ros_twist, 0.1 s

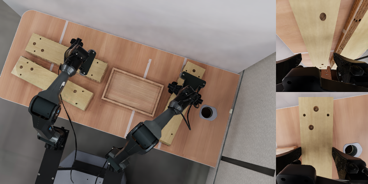R 382 -335 66, 19 -1 -98, -13 -99 -2, 91. L 359 209 102, 4 42 -91, -100 5 -2, 99. Camera 137 -197 1521, 12 4 -99, 33 -94 0

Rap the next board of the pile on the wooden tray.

right_twist: {linear: {x: -0.042, y: 0.071, z: 0.112}, angular: {x: -0.07, y: -0.36, z: 0.05}}
right_gripper: {position: 0.051}
left_twist: {linear: {x: -0.023, y: -0.040, z: 0.023}, angular: {x: 0.07, y: -0.06, z: -0.26}}
left_gripper: {position: 0.100}
